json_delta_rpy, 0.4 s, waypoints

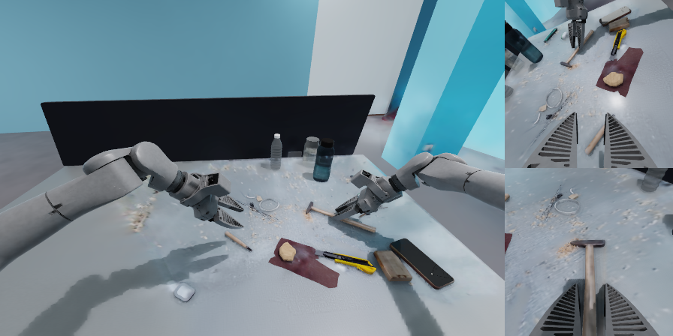R 489 -329 25, 32 48 -82, 84 -54 1, 43. L 359 63 142, 28 -58 -77, -94 -1 -34, 48. Base. Camera -119 25 607, 86 -1 -51, -2 -100 -1

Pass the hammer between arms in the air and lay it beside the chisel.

{"right": {"position": {"x": -2.5, "y": 0.4, "z": -2.6}, "rotation": {"roll": -0.4, "pitch": 0.4, "yaw": -0.2}, "grip": 0.37}, "left": {"position": {"x": -0.6, "y": -0.3, "z": -1.0}, "rotation": {"roll": 0.1, "pitch": 0.2, "yaw": 0.2}}, "base": {"forward": -0.1, "left": 0.0, "turn_left": 0.0}}
